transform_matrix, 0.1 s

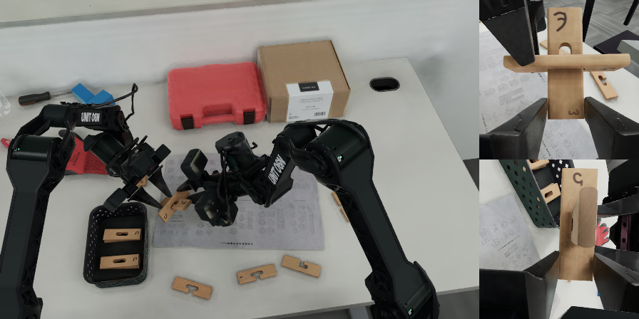R 323 55 155, 18 84 -51, 39 42 82, 28. L 323 108 137, -55 -66 -50, -79 61 7, 28. Camera -136 -28 949, 56 -5 -83, -9 -100 0
right matrix: -0.904 0.386 0.181 0.323 0.346 0.416 0.841 0.055 0.249 0.823 -0.510 0.155; gripper: 0.028
left matrix: -0.259 -0.791 -0.555 0.323 -0.435 0.608 -0.664 0.108 0.863 0.069 -0.501 0.137; gripper: 0.028

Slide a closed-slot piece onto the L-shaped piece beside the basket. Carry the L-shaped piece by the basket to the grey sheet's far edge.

right matrix: -0.904 0.385 0.186 0.326 0.349 0.416 0.840 0.059 0.246 0.824 -0.510 0.152; gripper: 0.000
left matrix: -0.252 -0.791 -0.557 0.322 -0.437 0.607 -0.664 0.107 0.864 0.077 -0.498 0.137; gripper: 0.000
